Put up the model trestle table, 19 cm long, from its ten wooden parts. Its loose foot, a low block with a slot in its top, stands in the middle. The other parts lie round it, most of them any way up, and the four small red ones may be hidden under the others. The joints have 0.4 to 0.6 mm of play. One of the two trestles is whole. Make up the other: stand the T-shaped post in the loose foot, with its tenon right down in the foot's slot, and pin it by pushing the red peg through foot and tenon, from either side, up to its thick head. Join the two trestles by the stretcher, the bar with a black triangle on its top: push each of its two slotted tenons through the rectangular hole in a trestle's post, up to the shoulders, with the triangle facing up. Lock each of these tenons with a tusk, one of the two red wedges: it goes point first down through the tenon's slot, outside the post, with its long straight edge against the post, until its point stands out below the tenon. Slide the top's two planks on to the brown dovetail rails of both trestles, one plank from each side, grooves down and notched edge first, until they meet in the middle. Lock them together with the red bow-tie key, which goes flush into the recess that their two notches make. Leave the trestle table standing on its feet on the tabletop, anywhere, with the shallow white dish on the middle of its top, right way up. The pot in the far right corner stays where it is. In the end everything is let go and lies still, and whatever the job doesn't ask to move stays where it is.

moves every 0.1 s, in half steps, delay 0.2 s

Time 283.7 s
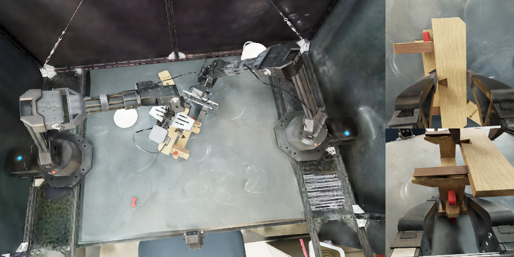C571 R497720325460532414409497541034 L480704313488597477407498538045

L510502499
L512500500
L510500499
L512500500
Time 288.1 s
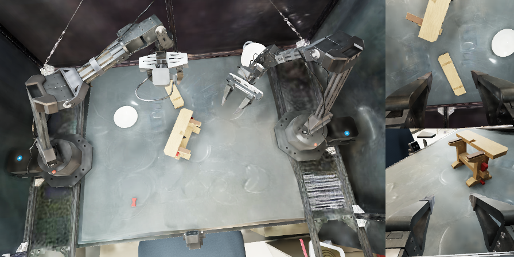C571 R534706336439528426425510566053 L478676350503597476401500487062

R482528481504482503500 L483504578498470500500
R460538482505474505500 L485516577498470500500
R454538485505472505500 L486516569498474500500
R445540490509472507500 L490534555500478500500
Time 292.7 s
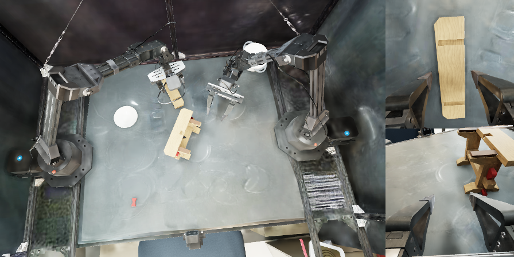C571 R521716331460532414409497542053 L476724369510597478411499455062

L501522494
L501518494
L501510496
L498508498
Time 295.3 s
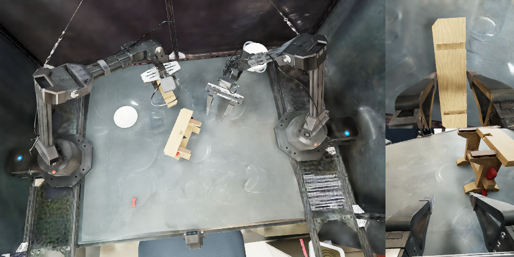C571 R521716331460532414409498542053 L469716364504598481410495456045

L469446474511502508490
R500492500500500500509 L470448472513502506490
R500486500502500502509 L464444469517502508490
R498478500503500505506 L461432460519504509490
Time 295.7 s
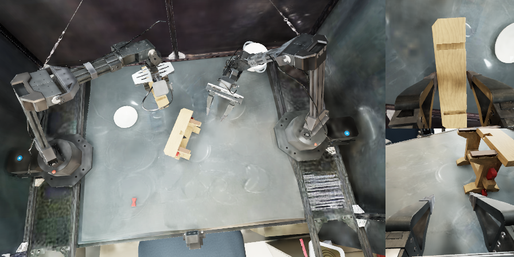C571 R521716331460532414409498542055 L462706358497599487410492457045

R498478498 L472448470515504506490
R495448491505502507500 L463438463522506505490
R494418487507504511500 L450422451529508508490
R491388481510504517500 L449406434535514507490
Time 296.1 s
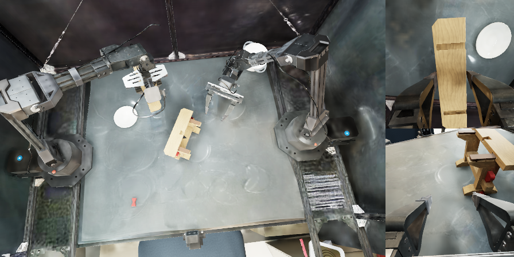C571 R521714330459532415409496542062 L456697352492600496409491459045

R489372478511504520500 L451404429540518505490
R487364474511504522500 L459412432540520504490
R488362472509504523500 L467418435542520502490
R489380474505502521500 L479434449536518499490
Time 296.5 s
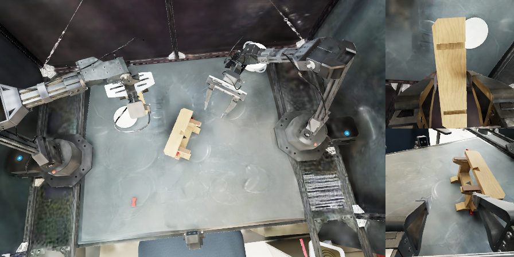C571 R518696328454533418411484543062 L447682340489598517406496466045

R489396478503502519500 L490446458531518498490
R486406482504502517500 L495456465527516498490
R489430490504502513500 L497472477520510499490
R490432486500500512500 L503474476520510499490
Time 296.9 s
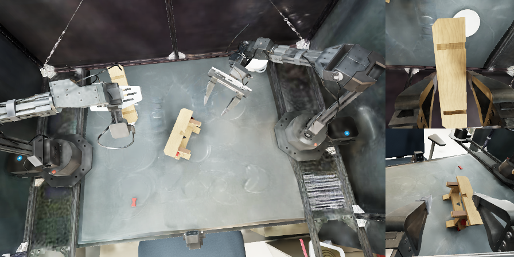C571 R517677323449530419414473544062 L444671330494592538403503477045

R486424484498498512500 L508472475523512497490
R485410478498498514500 L513468465525516495490
R488430484498500512500 L510476475519512497490
R488432482495498509500 L515478476519510497490
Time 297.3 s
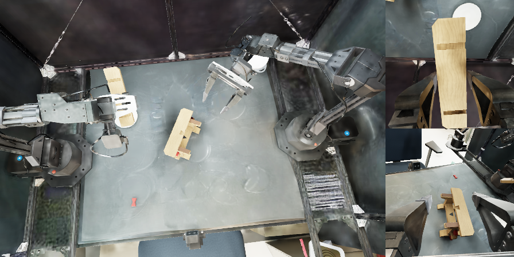C571 R515666320448527419416468543062 L443665325499587548401507486045

R485426478489496507500 L520476472523512497490
R482414471487494506500 L527470463527516496490
R487436478493496507500 L519480476519510497490
R485438474488494502500 L532478470523510495490
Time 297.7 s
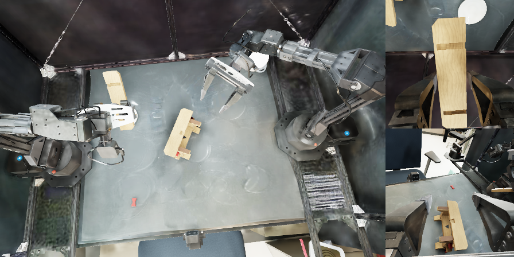C571 R513654316449521417416466543062 L446661319506582558401510495045

R481434465478490497500 L545472464531512492490
R482444469480492497500 L544476462527514494490
R484464472479492491500 L554476459527512492490
R482476473476490487500 L564476460532508490490
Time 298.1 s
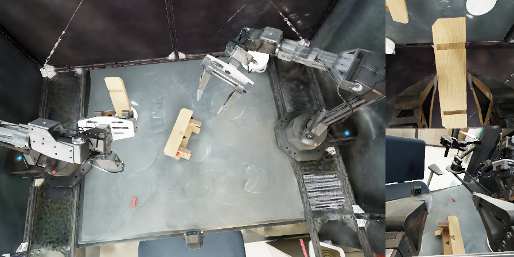C571 R511644310453513413414470542062 L450658313513573567401513505045

R481482475476490487500 L566478459531508492490
R485492478478492485500 L573482458530506490490
R485500480478492483500 L578482460530504488490
R485504480478492481500 L582484459532504486490
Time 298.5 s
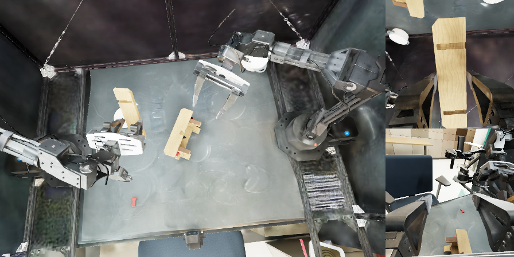C571 R509641305459505409410483540062 L458655306519561577402514514045

R486510482478492481500 L584488459530502486490
R488514484481494479500 L586490461528500484490
R488520484479494479500 L588494464527498483490
R494516487486496484500 L564492473520500485490
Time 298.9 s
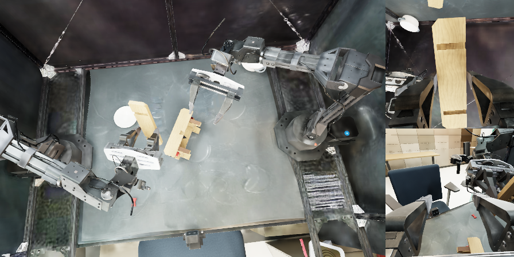C571 R507642301464498407407498536062 L471655300524547585403517518045

R493518489486494484500 L564492475518500484490
R491522489484494482500 L573494472519498480490
R492526487483494477500 L579496469519498478490
R493520489486496482500 L562496476515498482490
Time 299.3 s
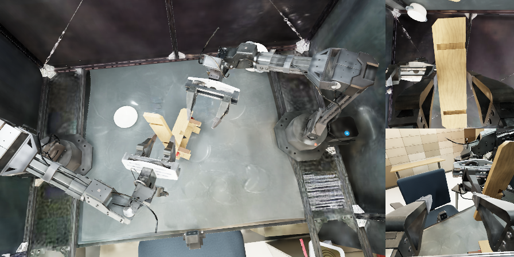C571 R506645299466493406406511533062 L482655296526535590404521519045

R495516491488498486500 L555494479512498484490
R497516494489498488500 L551492481512498484490
R495516493489498488500 L545492484510498483490
R497514495491498489500 L538490487508498483490
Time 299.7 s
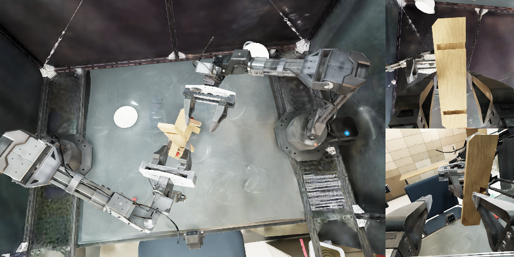C571 R505649297468489406407523529062 L492657292527527593405526520045

R497510495493498491500 L532490490508498485490
R499508496495498493500 L527490492508498487490
R498504498497498495500 L521488495506500489490
R498504498497498494500 L518486499504500488490
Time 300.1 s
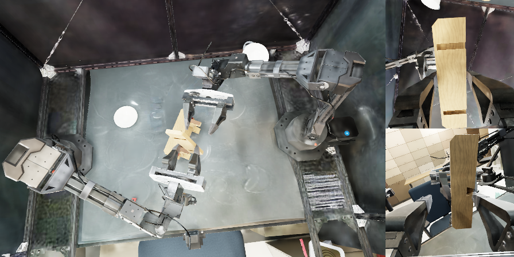C571 R505651295469487406408529527062 L498658290527522594407530520045

R496506499495500493500 L521488497504498488490
R498506498495500495500 L523490495506498489490
R498506498495498495500 L521488497506498489490
R498504498 L514488498504500488490
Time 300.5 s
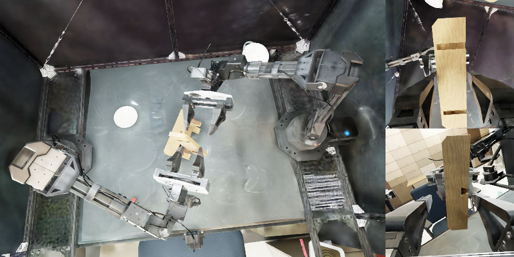C571 R504652295469486406409532525062 L501658289528520594407531520045

L510484503503500490490
L508484503503500492490
L506486503503498492490
L506486503503498492490
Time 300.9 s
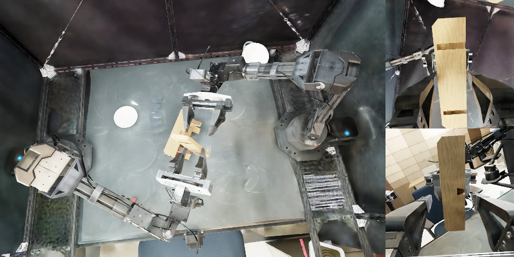C571 R504653295469485406409534524062 L502659288528519594408533521045

L506486503503500492490
L504490503503500494490
L501494504
L501494504
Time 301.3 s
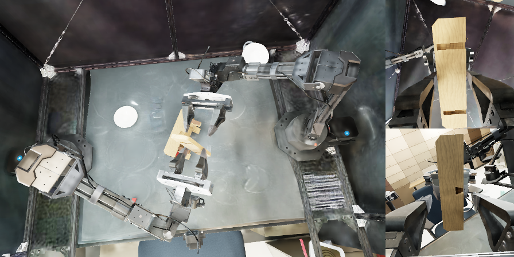C571 R504653295469485406409535524062 L503658288528517594408534521045

L502498502
hold
hold
hold
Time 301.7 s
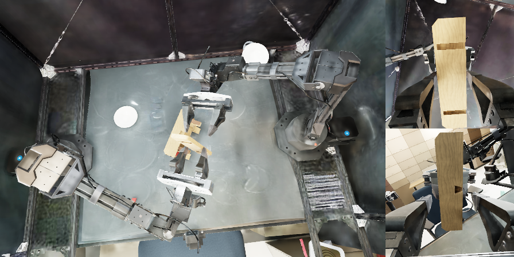C571 R504653295469485406409535524062 L503657288528516595409535521045

hold
R497498492
R494496483
R492494473
R492492473502502500500
R493492477
R495490481
R496488483
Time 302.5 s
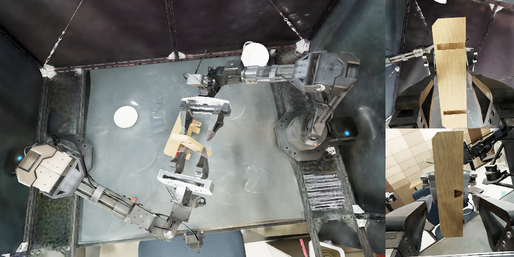C571 R503653290469485406410535524062 L503657288528516595409535521045

R498486486
R500486486
R500486486
R500486486
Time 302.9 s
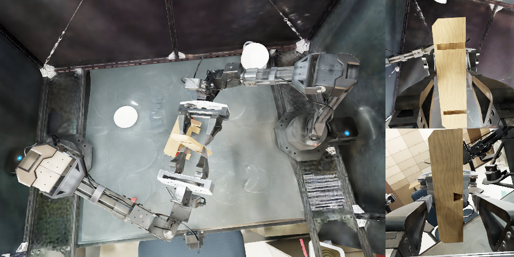C571 R501653288469485406410536524062 L503657288528516595409535521045

R501486492
R503486496
R504488499
R502488500
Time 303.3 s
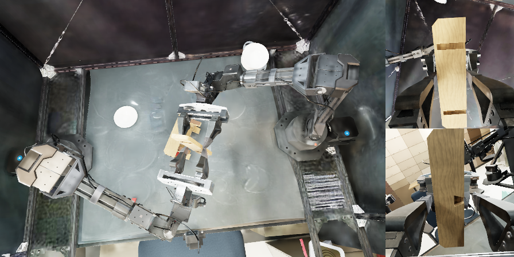C571 R501652286469485406410536524062 L503657288528516595409535521045

R502488500
R502490500
R502494500
hold
